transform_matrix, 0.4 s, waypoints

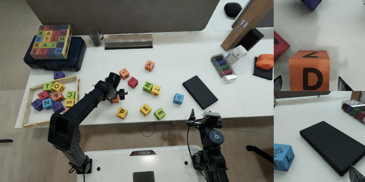R 239 -320 124, 96 -12 -26, -14 -99 -5, 88. L 370 157 66, 26 0 -97, 1 -100 0, 66. Camera 32 31 886, 41 -1 -91, -4 -100 0
right matrix: 0.250 -0.142 0.958 0.239 -0.087 -0.988 -0.124 -0.320 0.964 -0.052 -0.260 0.124; gripper: 0.088
left matrix: 0.966 0.009 0.259 0.370 0.008 -1.000 0.003 0.157 0.259 0.000 -0.966 0.066; gripper: 0.066

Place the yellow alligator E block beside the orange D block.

right matrix: 0.250 -0.142 0.958 0.239 -0.087 -0.988 -0.124 -0.320 0.964 -0.052 -0.259 0.124
left matrix: 0.898 -0.402 0.179 0.326 -0.398 -0.915 -0.059 0.067 0.187 -0.018 -0.982 0.106; gripper: 0.076
